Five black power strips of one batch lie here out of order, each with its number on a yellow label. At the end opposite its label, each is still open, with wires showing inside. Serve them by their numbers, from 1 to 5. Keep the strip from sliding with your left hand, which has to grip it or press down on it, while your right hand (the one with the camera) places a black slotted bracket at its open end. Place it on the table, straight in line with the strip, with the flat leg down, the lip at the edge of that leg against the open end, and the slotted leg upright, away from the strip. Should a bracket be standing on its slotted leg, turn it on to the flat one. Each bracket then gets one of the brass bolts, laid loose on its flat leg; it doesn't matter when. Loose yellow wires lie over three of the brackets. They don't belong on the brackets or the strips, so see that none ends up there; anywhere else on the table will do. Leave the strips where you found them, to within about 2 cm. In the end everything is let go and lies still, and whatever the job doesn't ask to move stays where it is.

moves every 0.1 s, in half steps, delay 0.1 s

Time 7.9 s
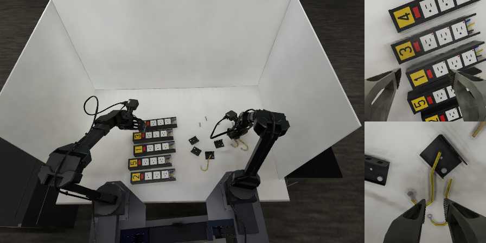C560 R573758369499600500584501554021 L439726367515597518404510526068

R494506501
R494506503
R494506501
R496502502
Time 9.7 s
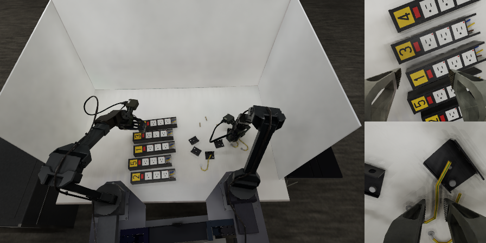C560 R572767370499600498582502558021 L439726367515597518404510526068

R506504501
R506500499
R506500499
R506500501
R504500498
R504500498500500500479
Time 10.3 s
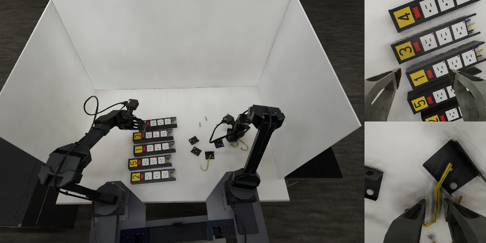C560 R572768370499600499582502558021 L439726367515597518404510526068

R504500498500500500479
R502500498500500500492
hold
hold
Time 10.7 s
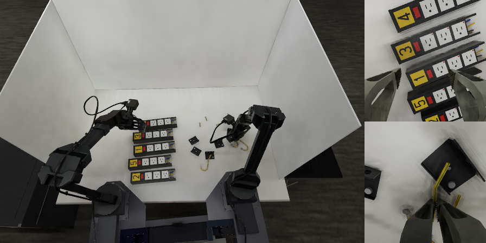C560 R572768370499600499581502558002 L439726367515597518404510526068

hold
R500480498
R501462494
R490458457
R482466418
R476482395
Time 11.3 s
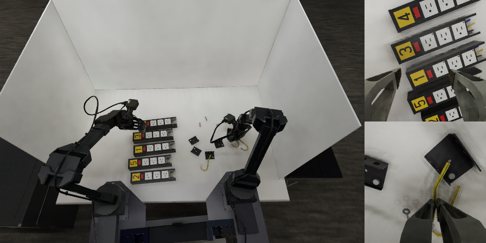C560 R572763366499600499581501558002 L439726367515597518404510526068

R474492395
R476504407
R478510418
R483520440
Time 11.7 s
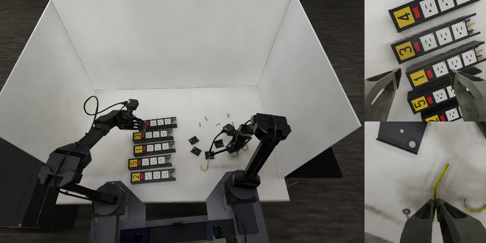C560 R569762350499600500582501557002 L439726367515597518404510526068

R486530457
R488528473
R492524477
R492514481
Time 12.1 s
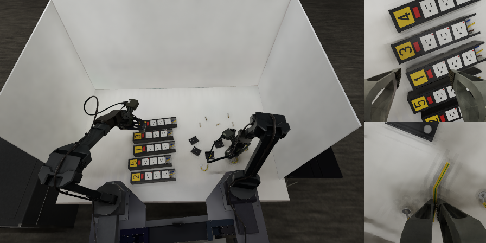C560 R567765345499600501582500557002 L439726367515597518404510526068

R494508481
R494506481494498499521
R494504483496498500521
R494504483496498502514
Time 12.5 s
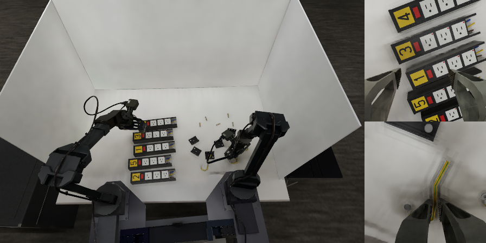C560 R567766345499600501582500557013 L439726367515597518404510526068

R494504483
R495504489
R497502492
R499502494
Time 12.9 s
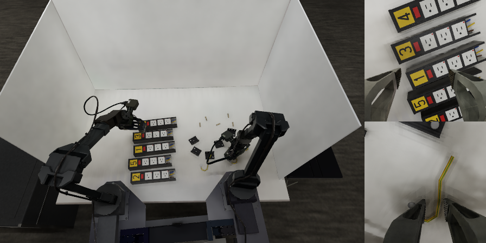C560 R567767344499600500582501558021 L439726367515597518404510526068

hold
hold
hold
R498478500500506500500
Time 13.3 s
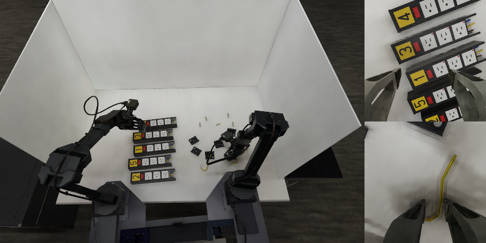C560 R567767343499600499582501558021 L439726367515597518404510526068

R496458500500514498500
R459440492502536498500
R423434483502554498500
R390450474502560500500
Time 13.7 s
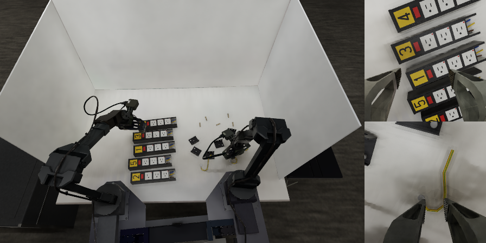C560 R563760342499600499590501543021 L439726367515597518404510526068

R374470468502564500500
R382486469502560500500
R392494472500552500500
R415502480502542500500
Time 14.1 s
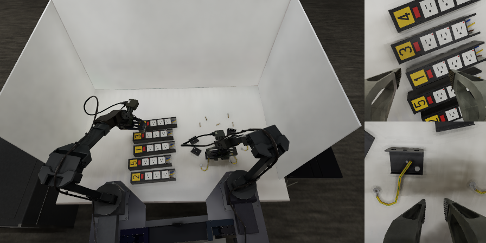C560 R543756335500600499600500504021 L439726367515597518404510526068

R428508491502534500500
R452512502504522502500
R471514509504514502500
R483508514504508502500
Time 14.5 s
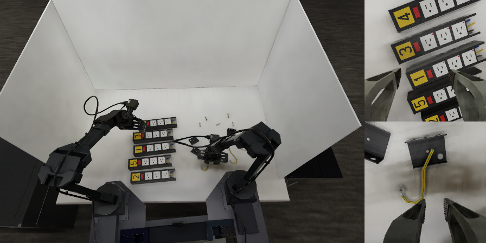C560 R534757331502600498599498484021 L439726367515597518404510526068

R487502515
R489498515
R489496515
R489496515
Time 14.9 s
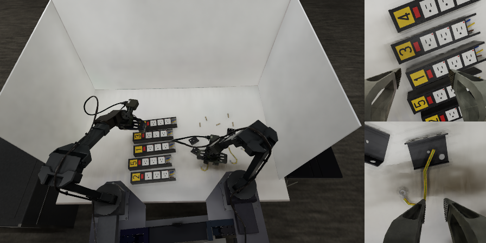C560 R533758331502600498598498482021 L439726367515597518404510526068

R489496515
R493498509
R498500504
R498500504
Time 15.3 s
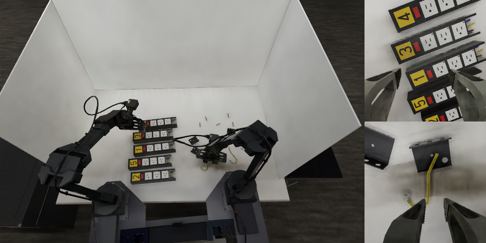C560 R532758333501600499598499481021 L439726367515597518404510526068

hold
hold
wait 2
R494516501
R490532503
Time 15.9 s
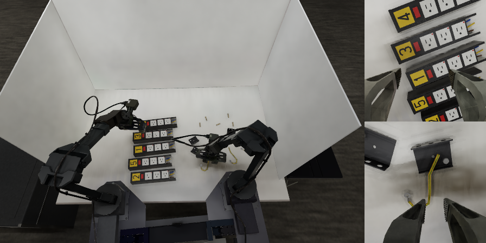C560 R532759333501600500598499481021 L439726367515597518404510526068

R492542503
R496544502
R498534500
R500522500
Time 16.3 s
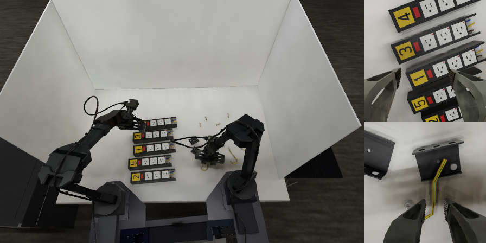C560 R531765333501600499598499481021 L439726367515597518404510526068

R500512500
R500504500
hold
hold
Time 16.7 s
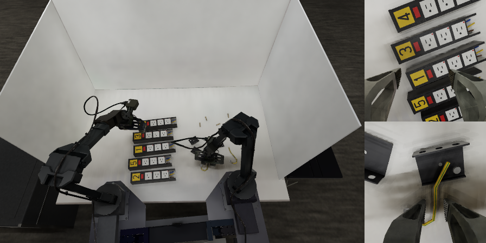C560 R531767334501600500598499481021 L439726367515597518404510526068

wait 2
R500500500500498500479
R500500500500498500479
R500500500500500500491
hold
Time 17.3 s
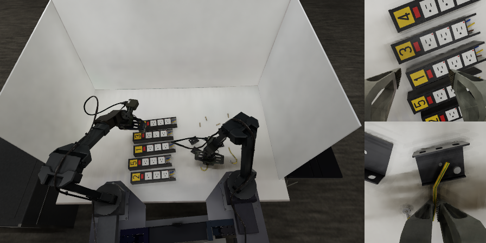C560 R531767334501600500598499481002 L439726367515597518404510526068

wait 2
R500478500
R502456500
R510444545
R520444586
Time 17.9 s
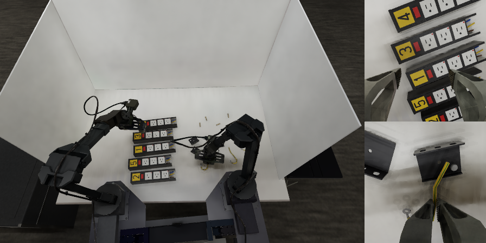C560 R531763334501600499599499483002 L439726367515597518404510526068

R530464627
R535480646
R531496639
R530502629
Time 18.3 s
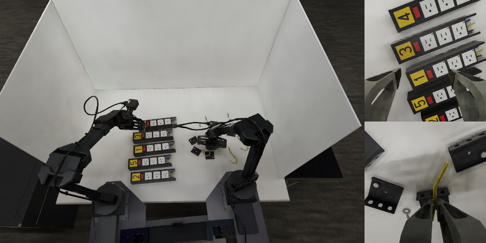C560 R534758351501600499599499484002 L439726367515597518404510526068

R524514607
R520524590
R513536559
R509542533
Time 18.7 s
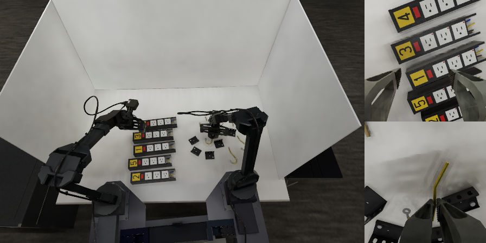C560 R539762371501600498598499482002 L439726367515597518404510526068

R502534518
R501522514
R501508512
R503500510
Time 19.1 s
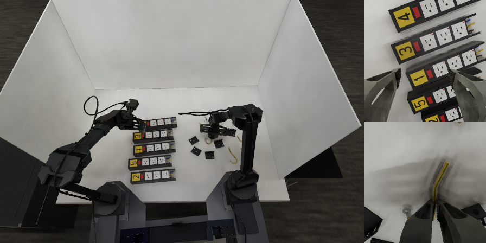C560 R539768373501600498598499482002 L439726367515597518404510526068

R503498510504500500520
R501496510504500500520
R501496510502500500514
R503496508
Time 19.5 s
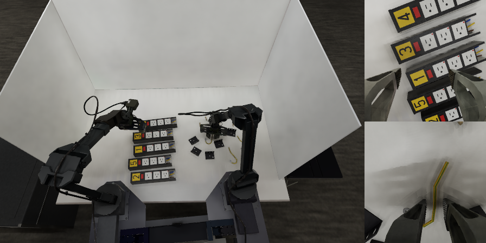C560 R539768374501600499598499482020 L439726367515597518404510525068

R503496508
R502498504
hold
R500498504
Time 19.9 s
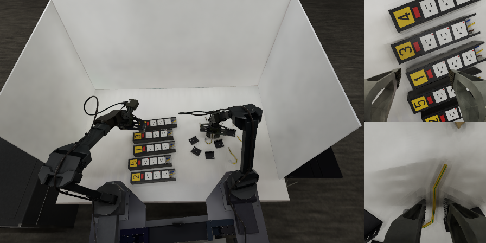C560 R540768374501600499598499482020 L439726367515597518404510525068

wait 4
R500486500502492500500 L494504479494500503460
R500472500502486500500 L490506461487500507460
R513452507502460502500 L484536436477500512460
R527442511502436502500 L481562422468502517466
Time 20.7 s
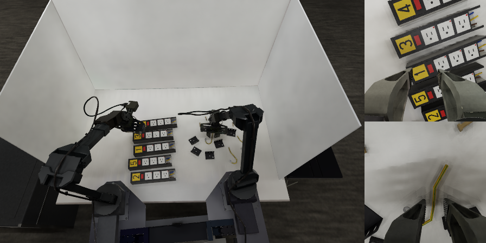C560 R540765375500600499600499491020 L437727363512598513403509524029

R551450517500422500500 L484590434464502519478
R562458526502416500500 L489604449464502519495
R571470531502412500500 L491598467468502515500
R575478533502412502500 L496586482473502514500
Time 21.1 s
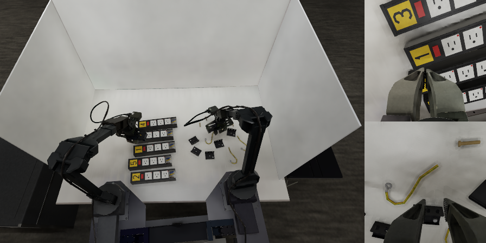C560 R546759376500600498594501535020 L435740354503600495403504523000

R571484533502416502500 L498568496483502508500
R569488533502420502500 L502554504493502505500
R560494526502430500500 L501536506
R552500521500438500500 L501522508
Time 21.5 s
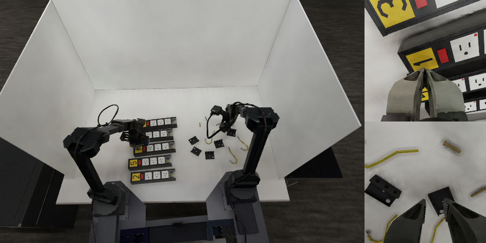C560 R561756382499600499555502583020 L434755350497598482403501524000

R541502516500452500500 L501510506
R533504513500460500500 L501502506
R519506508500474500500 L502498504
R512508503500484500500 L502498504
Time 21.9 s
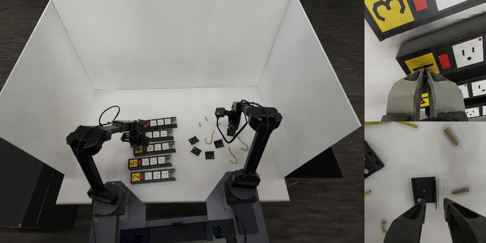C560 R568756385499600499527501596020 L434757351496598482403501524000

R504506500500492500500 L502498504
R500504500 L502498504
L502498504
L502496504
